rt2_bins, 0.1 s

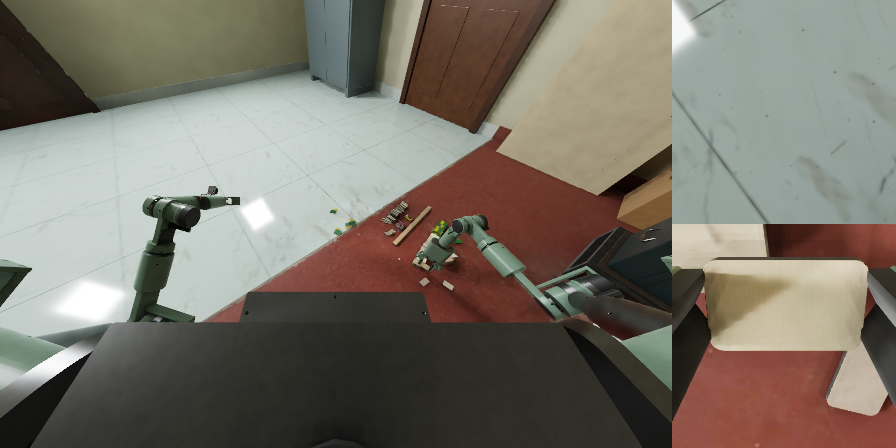R 520 -458 57, 0 0 -100, -66 -75 0, 46. L 675 456 367, 74 1 -67, -2 -100 -3, 75. Base. Camera 104 2 941, 61 0 -79, 0 -100 1

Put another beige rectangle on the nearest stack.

0 130 130 129 128 128 131 119 128 128 128 128 128 128 0 128 128 128
